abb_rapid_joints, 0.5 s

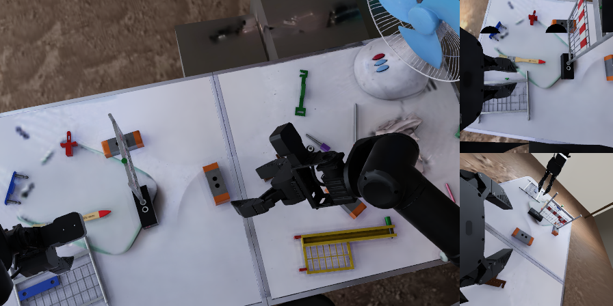R joints -7 -41 16 -117 -68 64 0, 400 -93 96, 29 63 -72, 56 -72 -41, 107. L joints -112 58 -146 -109 36 31 -29, 407 311 60, 12 -7 -99, -99 -2 -12, 30. Camera 150 21 1112, 32 -11 -94, -33 -94 0
T_ROB_R: MoveAbsJ [-6.8,-41.1,16.2,-117.1,-68.0,64.2,0.2], vmax, fine, tool0;
T_ROB_R: g_MoveTo 107.4;
T_ROB_L: MoveAbsJ [-112.2,58.2,-145.7,-108.9,35.9,31.4,-29.5], vmax, fine, tool0;
T_ROB_L: g_MoveTo 30.1;

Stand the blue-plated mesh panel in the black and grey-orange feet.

T_ROB_R: g_MoveTo 107.1;
T_ROB_L: MoveAbsJ [-110.8,54.8,-144.8,-105.5,39.4,34.0,-33.2], vmax, fine, tool0;
T_ROB_L: g_MoveTo 29.9;
